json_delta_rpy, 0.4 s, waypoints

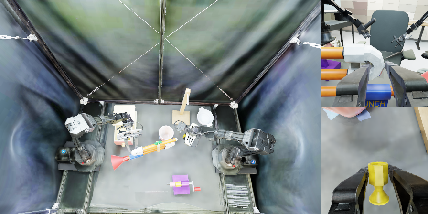R 137 -184 62, 14 30 -94, 91 -41 0, 27. L -3 147 220, -96 -28 4, -28 96 10, 25. Camera -228 11 1225, 45 -1 -89, 2 -100 3

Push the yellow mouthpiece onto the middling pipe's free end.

{"right": {"position": {"x": -30.5, "y": 8.9, "z": 128.5}, "rotation": {"roll": 2.3, "pitch": -0.3, "yaw": 25.9}, "grip": 0.00}, "left": {"position": {"x": 0.1, "y": -0.1, "z": 0.1}, "grip": 0.00}}
